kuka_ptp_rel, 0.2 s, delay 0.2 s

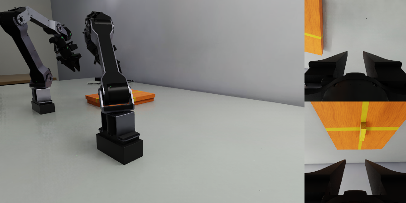R joints 65 136 124 -55 40 59, 327 150 163, 71 0 -71, 2 100 1, 42. L joints 36 61 47 -48 13 13, 229 407 171, 49 8 -87, -31 95 -9, 33. Camera -298 -708 260, 70 68 -23, 70 -72 0

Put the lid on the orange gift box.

END
